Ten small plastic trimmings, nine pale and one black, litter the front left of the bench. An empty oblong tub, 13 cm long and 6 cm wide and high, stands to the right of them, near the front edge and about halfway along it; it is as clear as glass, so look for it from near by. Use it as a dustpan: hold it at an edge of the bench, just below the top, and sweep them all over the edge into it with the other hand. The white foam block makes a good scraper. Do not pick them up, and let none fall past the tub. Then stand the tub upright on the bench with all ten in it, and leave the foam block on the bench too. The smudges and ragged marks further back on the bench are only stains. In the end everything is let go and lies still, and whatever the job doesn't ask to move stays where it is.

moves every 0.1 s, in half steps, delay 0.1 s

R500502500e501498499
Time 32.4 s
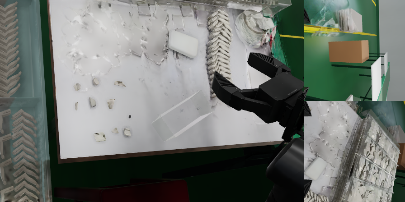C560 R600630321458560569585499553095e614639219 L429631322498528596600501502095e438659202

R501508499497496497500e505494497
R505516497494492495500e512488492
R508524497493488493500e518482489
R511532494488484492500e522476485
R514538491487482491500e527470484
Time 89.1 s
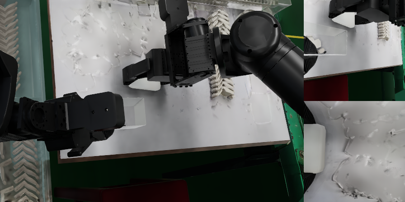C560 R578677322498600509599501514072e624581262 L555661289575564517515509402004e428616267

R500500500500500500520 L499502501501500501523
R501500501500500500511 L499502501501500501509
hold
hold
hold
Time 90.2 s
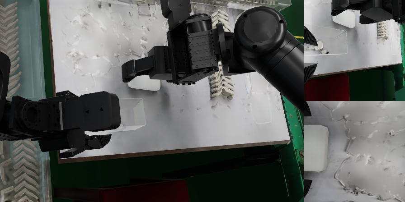C560 R578674321498600508599501514095e624580262 L552659288575564517514510401029e425615267

R499472501 L480476498
R499474501 L482478500
R499474501 L482478500
R500474503 L480478498
R500472503 L479476500
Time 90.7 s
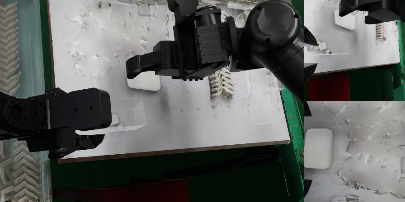C560 R578667321498600508599501514095e625579261 L547654286575564517514509401029e421612266

R500472503 L479476500
R500472503 L480476498
R500472503 L480476498
R500474503 L480478498
R500484503 L489486501
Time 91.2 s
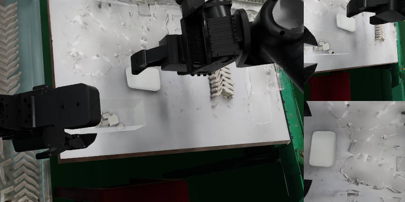C560 R578661321498600508599501514095e625577260 L542648285575564517514509401029e416609265

R500494503 L496494502
hold
hold
hold
hold
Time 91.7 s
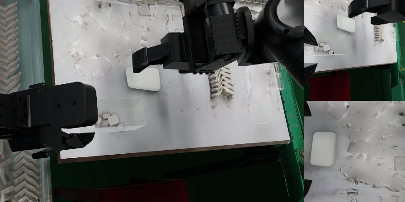C560 R578660321498600508599501514095e625577260 L541647285575564517514510402029e415609265

hold
hold
hold
hold
hold
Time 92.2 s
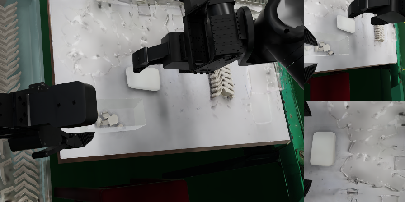C560 R578660322498600508599501514095e625577260 L541647285575564517515510402029e415609265

hold
hold
hold
hold
hold
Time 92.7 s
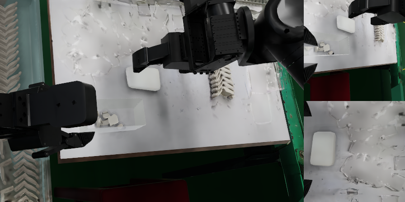C560 R578660322498600508599501514095e625577260 L541647285575564517515510402029e415609265

done
